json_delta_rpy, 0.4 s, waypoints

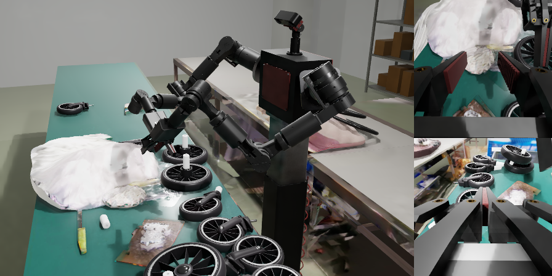R 493 49 224, -14 88 -46, 99 16 1, 0. L 597 99 267, 23 -70 -68, -97 -25 -8, 49. Camera 942 1674 897, -32 -88 -34, -94 34 0

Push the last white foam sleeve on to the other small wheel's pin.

{"right": {"position": {"x": 0.1, "y": 0.0, "z": 0.1}}, "left": {"position": {"x": 128.7, "y": 33.0, "z": -106.1}, "rotation": {"roll": 1.3, "pitch": -0.6, "yaw": 15.5}, "grip": 0.59}}
